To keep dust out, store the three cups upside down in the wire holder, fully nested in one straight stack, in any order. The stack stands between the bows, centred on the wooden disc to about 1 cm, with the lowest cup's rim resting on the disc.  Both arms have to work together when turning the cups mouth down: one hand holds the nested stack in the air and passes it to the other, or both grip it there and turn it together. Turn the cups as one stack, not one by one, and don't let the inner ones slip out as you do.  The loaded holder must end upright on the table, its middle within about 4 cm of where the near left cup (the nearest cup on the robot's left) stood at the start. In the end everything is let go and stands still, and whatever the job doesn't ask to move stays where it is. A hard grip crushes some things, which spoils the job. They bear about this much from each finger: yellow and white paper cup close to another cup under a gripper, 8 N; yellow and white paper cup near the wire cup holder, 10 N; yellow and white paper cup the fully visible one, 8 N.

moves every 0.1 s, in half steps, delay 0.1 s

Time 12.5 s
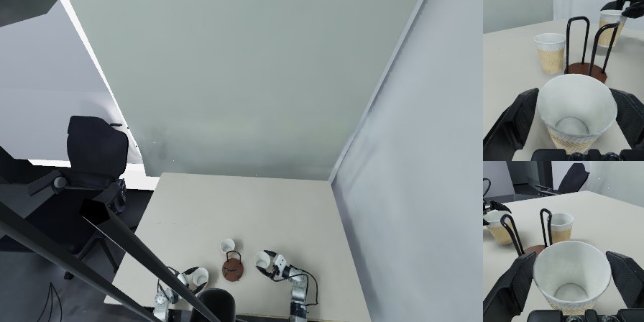C545 R521746338417517553554502584071e549741269 L458757325579519559560499420071e427749253

L503498502500502500495
L502500501500500500508
hold
hold
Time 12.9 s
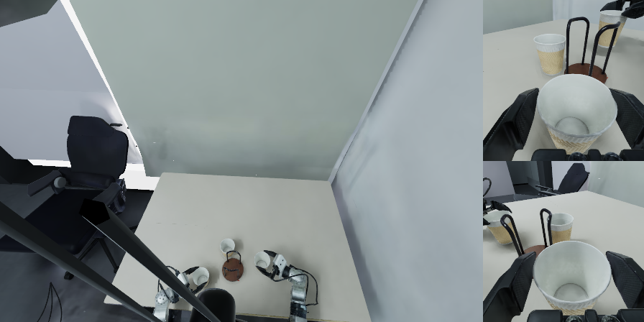C545 R521746338417517553554502584071e549741269 L458756325579519559560499420071e426749253

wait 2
R496498499 L504478501500502500500
R493496500502498501500 L509454502500506500500
R488494499502494501500 L516428502500512497500
R486496499500494503500 L519416504501516496500
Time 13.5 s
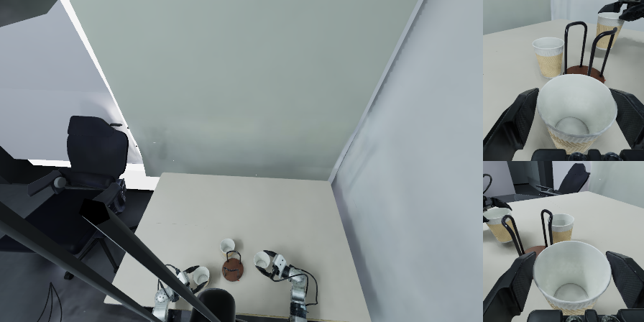C545 R521745338416517552553501585071e549741270 L460751326581520556557499418071e424748256

R486496499499494502500 L522414504500518497500
R490498497 L513440502500512497500
R488498496499494502500 L518444503498514499500
R487496498502494501500 L524436505498518499500
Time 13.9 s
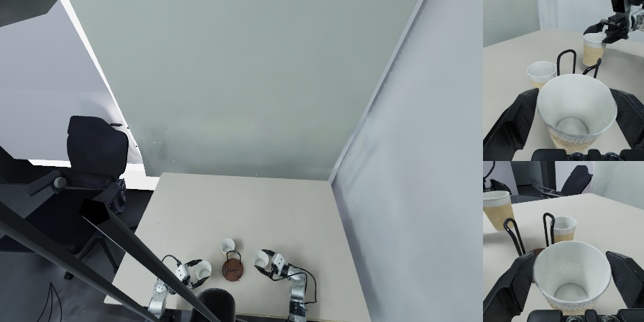C545 R519745338415516550551501586071e548740271 L463739327586519547548499413071e419745264

R486496499500492503500 L532422507498522499500
R488498499 L520450503497514498500
R490498497499494502500 L526458505497516498500
R487496498 L537452510497518498500
